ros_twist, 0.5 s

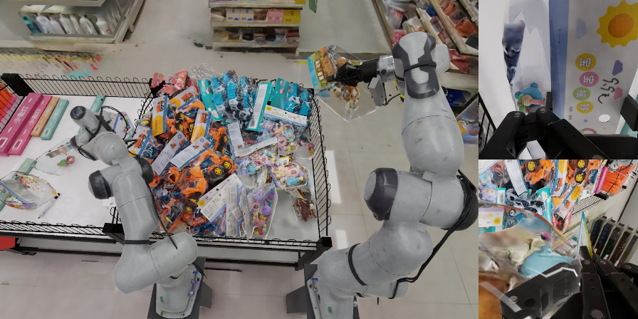R 649 -251 649, 27 80 -53, -17 58 79, 0. L 697 843 160, 33 16 -93, 5 98 19, 71. Camera -129 46 1343, 51 3 -86, 5 -100 -1

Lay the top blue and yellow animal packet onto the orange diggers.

right_twist: {linear: {x: 0.000, y: 0.000, z: 0.000}, angular: {x: 0.00, y: 0.00, z: 0.00}}
right_gripper: {position: 0.000}
left_twist: {linear: {x: -0.001, y: -0.001, z: -0.001}, angular: {x: 0.00, y: 0.00, z: 0.00}}
left_gripper: {position: 0.032}
